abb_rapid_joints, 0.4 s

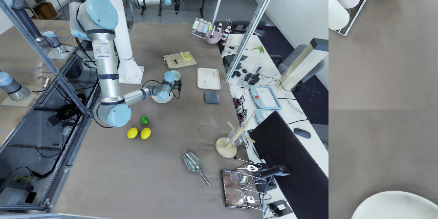R joints 39 -80 97 -44 125 71, 407 -276 67, -1 39 -92, 3 -92 -39, 32. L joints -95 -82 -105 -88 -138 13, 452 815 291, 11 -2 -99, -23 -97 0, 88. Camera 423 -1134 997, -4 58 -81, 100 7 1
T_ROB_R: MoveAbsJ [38.8,-80.5,96.6,-44.3,125.1,71.0], vmax, fine, tool0;
T_ROB_R: g_MoveTo 31.7;
T_ROB_L: MoveAbsJ [-94.9,-82.4,-104.7,-87.7,-137.7,12.8], vmax, fine, tool0;
T_ROB_L: g_MoveTo 87.6;

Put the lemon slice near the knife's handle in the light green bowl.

T_ROB_R: MoveAbsJ [40.8,-97.8,97.9,-20.9,128.8,75.6], vmax, fine, tool0;
T_ROB_R: g_MoveTo 32.1;
